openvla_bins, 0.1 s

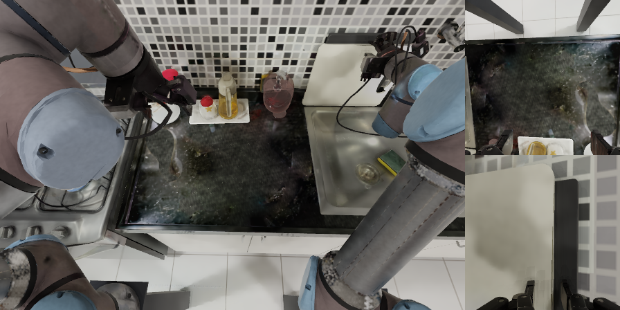R 459 -350 787, 3 -62 78, 0 -78 -63, 33. L -136 -90 517, 18 33 93, -98 4 17, 88. Camera 806, -1 -49 -87

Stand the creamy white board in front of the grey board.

128 129 126 128 128 128 98 128 128 128 128 128 128 255
